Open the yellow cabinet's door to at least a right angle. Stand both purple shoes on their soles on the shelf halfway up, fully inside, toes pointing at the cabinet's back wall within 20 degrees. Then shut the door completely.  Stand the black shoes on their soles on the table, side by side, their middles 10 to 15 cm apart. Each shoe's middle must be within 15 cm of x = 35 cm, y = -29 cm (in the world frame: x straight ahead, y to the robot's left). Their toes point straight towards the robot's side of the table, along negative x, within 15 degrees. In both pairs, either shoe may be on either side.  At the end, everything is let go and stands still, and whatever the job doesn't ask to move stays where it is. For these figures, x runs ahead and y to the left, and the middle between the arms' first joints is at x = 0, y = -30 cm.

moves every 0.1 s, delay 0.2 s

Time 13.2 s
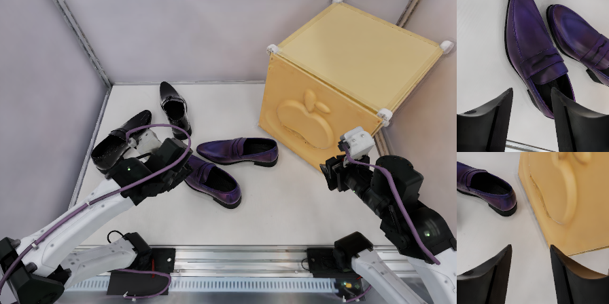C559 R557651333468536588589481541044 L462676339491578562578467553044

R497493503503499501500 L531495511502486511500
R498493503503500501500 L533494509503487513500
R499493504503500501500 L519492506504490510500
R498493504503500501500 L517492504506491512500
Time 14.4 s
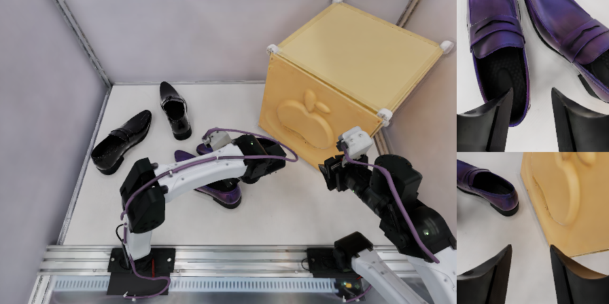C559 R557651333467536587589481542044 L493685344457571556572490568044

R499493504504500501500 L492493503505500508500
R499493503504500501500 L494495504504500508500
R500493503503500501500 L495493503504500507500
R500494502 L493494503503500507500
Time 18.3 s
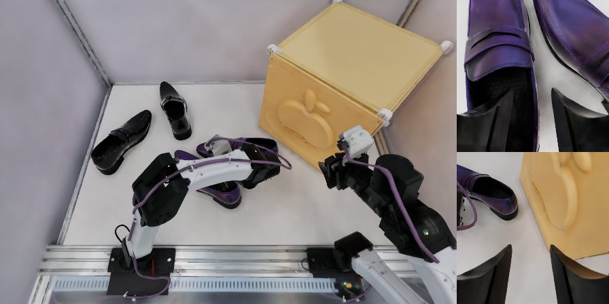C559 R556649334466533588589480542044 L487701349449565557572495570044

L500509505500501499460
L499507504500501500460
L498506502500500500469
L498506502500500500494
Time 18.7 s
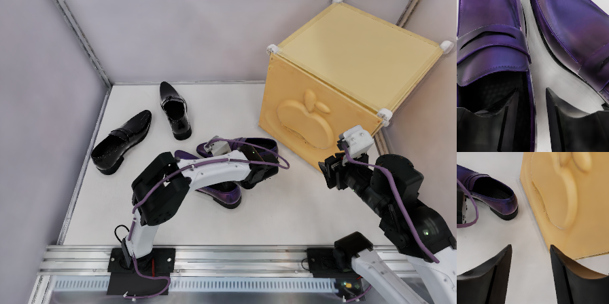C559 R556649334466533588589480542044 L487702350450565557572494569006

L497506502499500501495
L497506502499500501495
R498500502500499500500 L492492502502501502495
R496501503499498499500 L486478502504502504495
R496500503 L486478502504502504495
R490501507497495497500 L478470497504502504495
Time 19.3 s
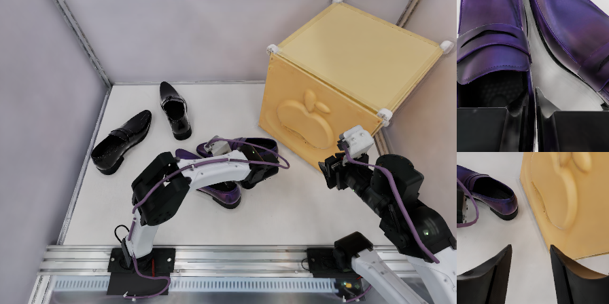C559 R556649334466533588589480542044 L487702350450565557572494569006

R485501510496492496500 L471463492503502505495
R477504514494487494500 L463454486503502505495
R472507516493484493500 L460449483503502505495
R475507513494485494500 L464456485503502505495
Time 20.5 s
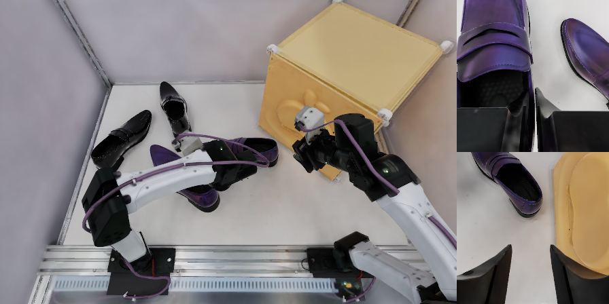C559 R540659346450559564567480571044 L468678339451565558571491570005

R480513504490483494500 L465473494502509506495
R479517504488482493500 L462474500502511505495
R478518503487480493500 L461476506503513503495
R472518507486477492500 L455478509503516503495
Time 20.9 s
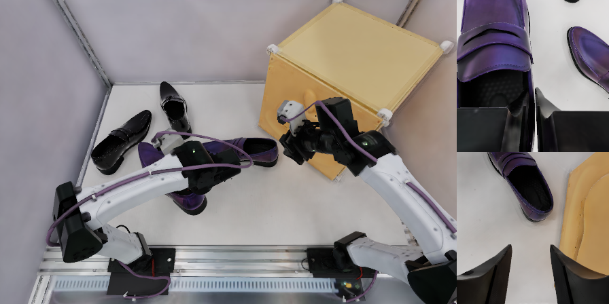C559 R533663351445568549553483583044 L459670336457566561576490564005

R470523508484476491500 L454474511504519500495
R472525504483475491500 L459472511504521499495
R474523502483476491500 L465474513504522500495
R483517496486481493500 L482481513503520501495
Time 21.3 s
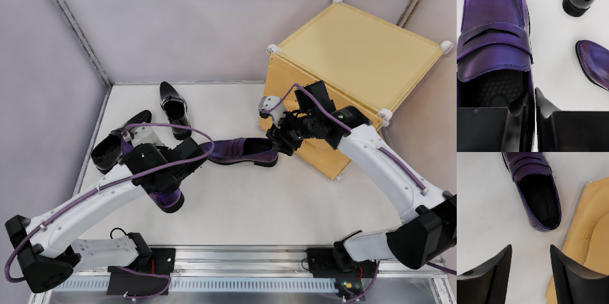C559 R524668359443577529535490593044 L441663336464566566581487557005

R485518493486482494500 L486480516505521501495
R486520490485482494500 L486476518507523501495
R487517491487485495500 L489476519509521499495
R488522490487486495500 L485466519513522501495
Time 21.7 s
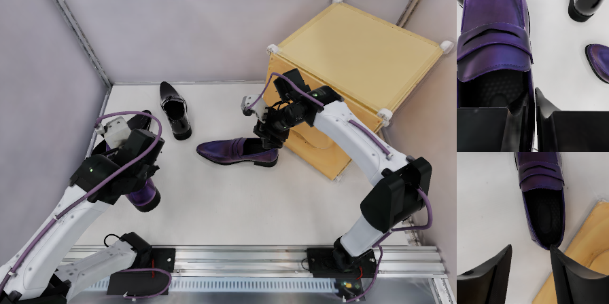C559 R519671362445582516521495598044 L432661337471568567587490548005

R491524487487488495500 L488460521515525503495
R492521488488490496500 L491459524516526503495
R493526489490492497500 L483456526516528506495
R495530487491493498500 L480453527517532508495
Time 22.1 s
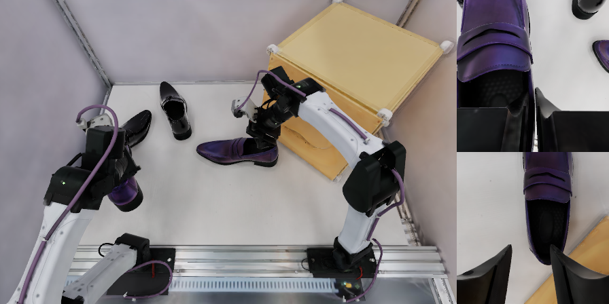C559 R515678365448585505510501599044 L421658335478570568592492538005

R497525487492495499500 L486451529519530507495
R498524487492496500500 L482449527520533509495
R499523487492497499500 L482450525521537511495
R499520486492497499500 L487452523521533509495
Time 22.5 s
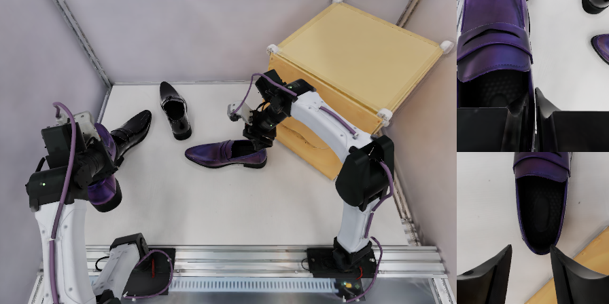C559 R514682365448585502507501600044 L411656336488571569597493524005

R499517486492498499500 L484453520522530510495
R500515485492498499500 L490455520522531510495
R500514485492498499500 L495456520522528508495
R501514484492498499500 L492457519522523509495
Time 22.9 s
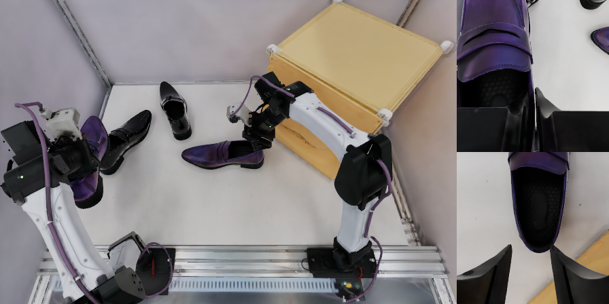C559 R513683365448585503507501600044 L404653336498570572599491511005

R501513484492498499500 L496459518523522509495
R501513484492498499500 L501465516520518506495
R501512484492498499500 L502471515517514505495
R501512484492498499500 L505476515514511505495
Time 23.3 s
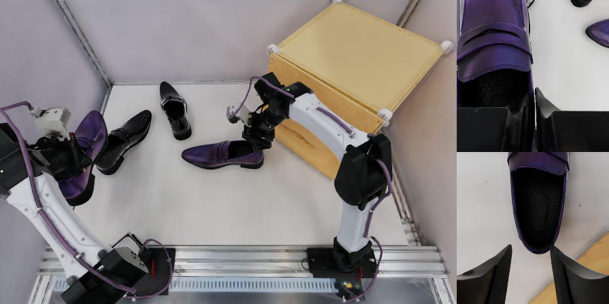C559 R513684365448585503507501600044 L399651335505567574600491501005

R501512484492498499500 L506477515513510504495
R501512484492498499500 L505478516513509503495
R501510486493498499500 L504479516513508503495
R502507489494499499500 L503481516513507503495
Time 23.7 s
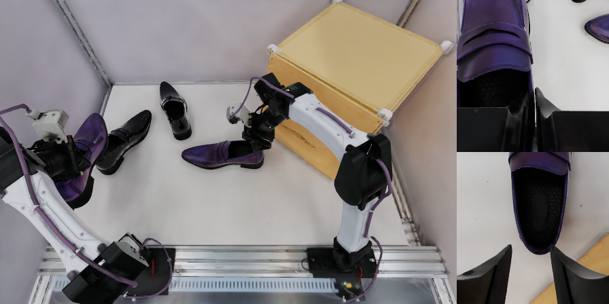C559 R513685364448585501506503600044 L400652334507569572599489501005

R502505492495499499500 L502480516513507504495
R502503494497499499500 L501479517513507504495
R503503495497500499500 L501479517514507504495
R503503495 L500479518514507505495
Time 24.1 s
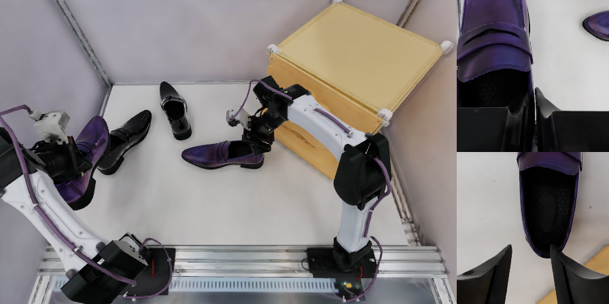C559 R513686363448585498505506600044 L401653333509570571599487501005

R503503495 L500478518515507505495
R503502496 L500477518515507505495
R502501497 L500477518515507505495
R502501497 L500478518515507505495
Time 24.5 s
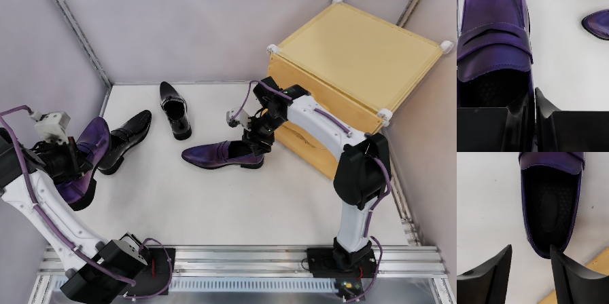C559 R513687362448585497505507600044 L401653333509571570599486501005

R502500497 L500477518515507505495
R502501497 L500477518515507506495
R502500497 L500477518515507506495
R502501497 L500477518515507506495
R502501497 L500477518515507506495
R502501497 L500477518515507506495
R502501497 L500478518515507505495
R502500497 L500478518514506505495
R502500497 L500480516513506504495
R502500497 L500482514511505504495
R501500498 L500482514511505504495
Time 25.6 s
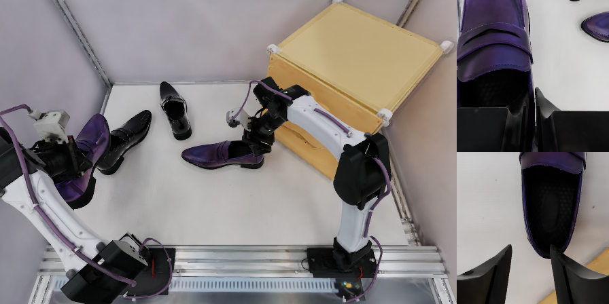C559 R513687362448585496505507600044 L401652334509569572599488499005

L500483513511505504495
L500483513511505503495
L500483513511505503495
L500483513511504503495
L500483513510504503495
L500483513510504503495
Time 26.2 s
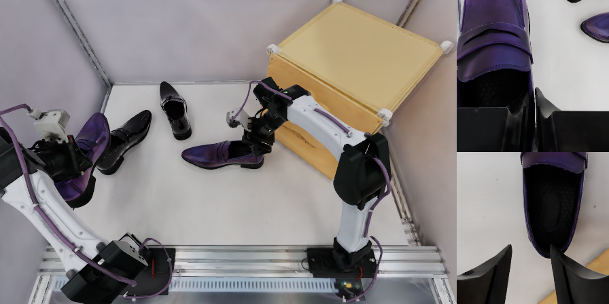C559 R514687361448586496505508600044 L401652334510568573599488498005

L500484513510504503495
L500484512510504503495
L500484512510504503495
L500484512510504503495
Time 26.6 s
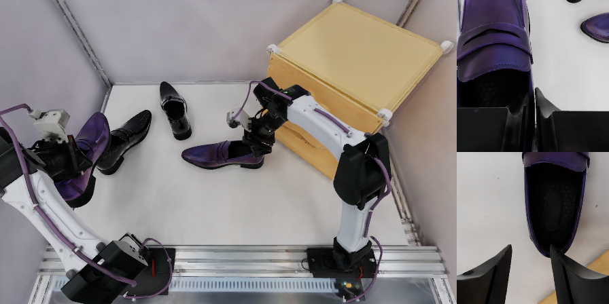C559 R514687361449586496505508600044 L401652334510568573599488498005

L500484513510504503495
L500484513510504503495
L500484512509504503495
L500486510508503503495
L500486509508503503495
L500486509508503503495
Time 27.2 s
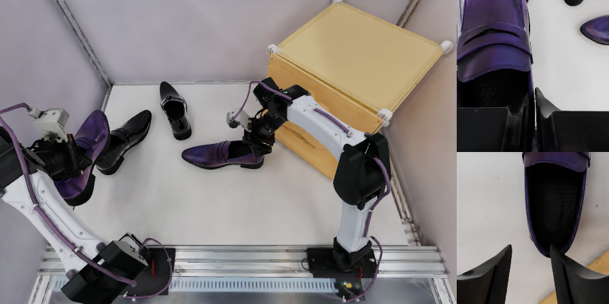C559 R514687361449586495505508600044 L401651335510567574599488497005

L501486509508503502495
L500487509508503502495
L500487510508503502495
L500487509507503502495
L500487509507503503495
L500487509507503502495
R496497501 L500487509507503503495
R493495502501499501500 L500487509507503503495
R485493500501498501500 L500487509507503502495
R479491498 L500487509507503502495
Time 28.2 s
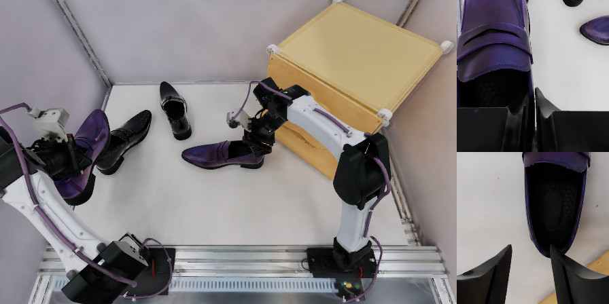C559 R513687362449586495505508600044 L401651335510566574599488497005

R473494496501497500500 L499487509507503502495
R471498495500497500500 L499487509507503503495
R477508496 L499487509507503503495
R484516496499499498500 L500488509507503502495
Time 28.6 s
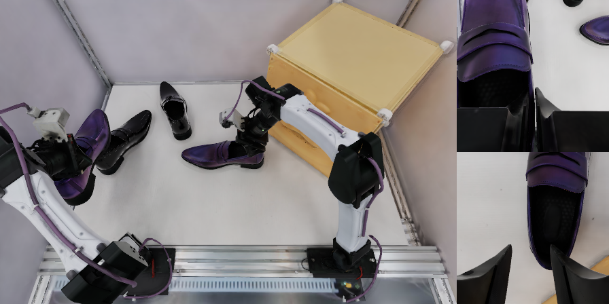C559 R506685361448585494500507600044 L401651335510566574599489497005

R491523498 L500488509507503502495
R495530500 L499488509507503502495
R498535500 L500488509507503502495
R499536502 L500488509507503502495
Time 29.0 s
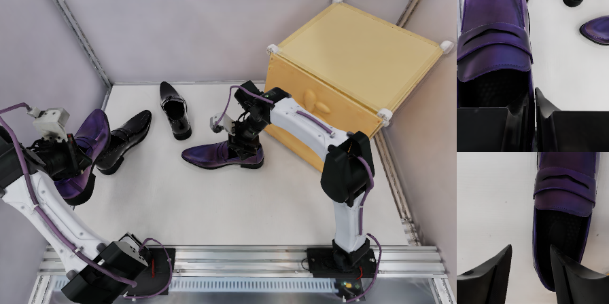C559 R501690359448585491497508600044 L401651335510566574599489497005

R497530504 L500488509507503502495
R496526505 L500488509507503502495
R497519505 L499488509507503502495
R498515504 L499488508507502502495
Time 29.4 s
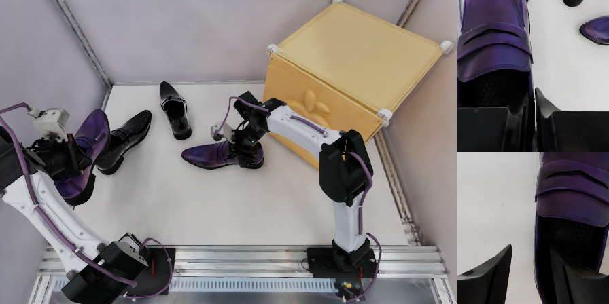C559 R502699358449585490498510600044 L401651335510566575599489497005

R499511503501502499460 L499490506505502502495
R500508502501502498460 L499493504504501502495
R501507501500502498469 L499494503503501502495
R501506500500501498495 L499495503503501502495
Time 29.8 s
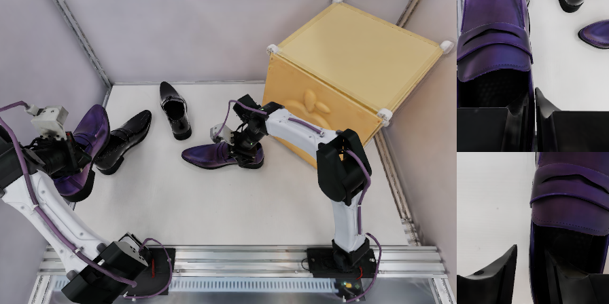C559 R501701359448585492498509600005 L401649337511563577599489495005

R501506500 L500495503503501501495
R501506500 L500495503503501501495
R495490505503500502496 L500495503
R489474509506499506496 L500495503
R489459509507499506496 L499495503
R488444509508500507496 L499496502
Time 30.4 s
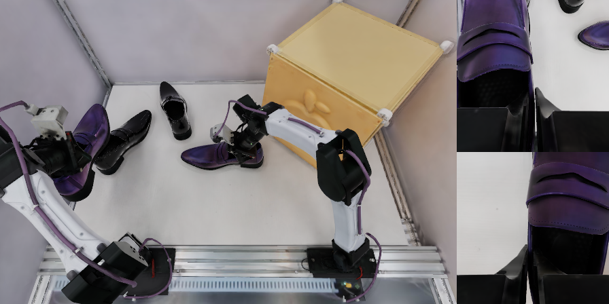C559 R501701359448585491498509600005 L401649337511563577599489495005

R483433507510502508496 L499496502
R481428502511504508496 L499496502
R472434494510509509496 L499497502
R465437490510512510496 L499497501
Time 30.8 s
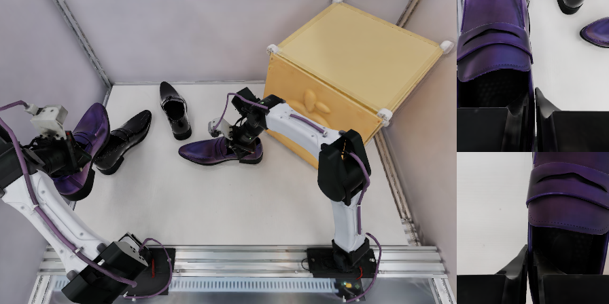C559 R498692360447585493499508600005 L401649337511563577599489494005

R465441493511513511496 L499497501
R461448493511515512496 L499497501
R458454495511518513496 L499497501
R454458494511521514496 L499497501
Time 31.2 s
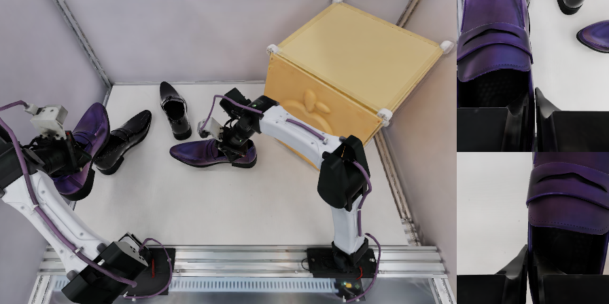C559 R489687351448585496508510599005 L401649337511562577599490494005

R463460499511517514496 L499497501
R462463498510518514496 L499497501
R460464500510519514496 L499497501
R454465499510522514496 L499497501
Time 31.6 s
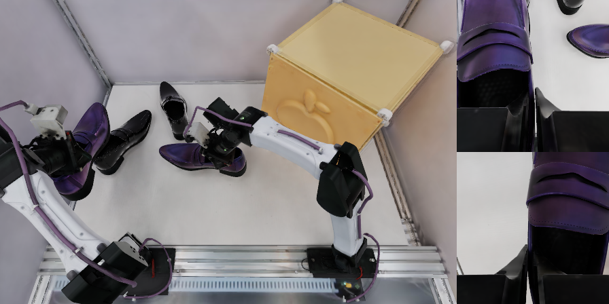C559 R480686345447585501518510598005 L401649337511562577599490494005

R459465502511519514496 L499498501
R455464499510519515496
R452464501510520515496
R447464501509522515496
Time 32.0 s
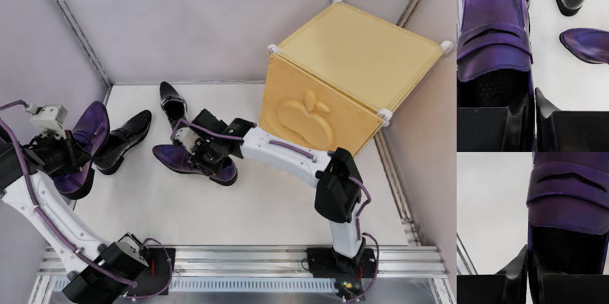C559 R471685338446584509531509594005 L401648338511561578599490493005

R451464507510520515496
R449466504509521515496
R451467499508523514496
R450467498508525513496
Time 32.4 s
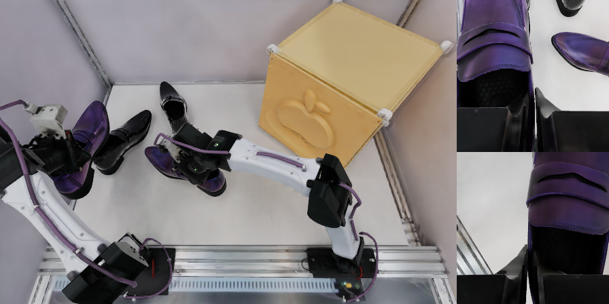C559 R460685332447583517546510588005 L401648338511561578599491493005

R449470494508525512496
R450472493507526511496
R460474499507523510496
R467481504507522508496
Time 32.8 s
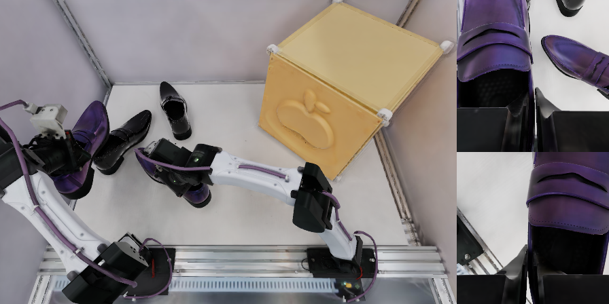C559 R446686324449582526559511580005 L401648338511561578599491493005

R474488507507521506496
R480495512507518505496
R485501516508515504496
R495504516507511502496
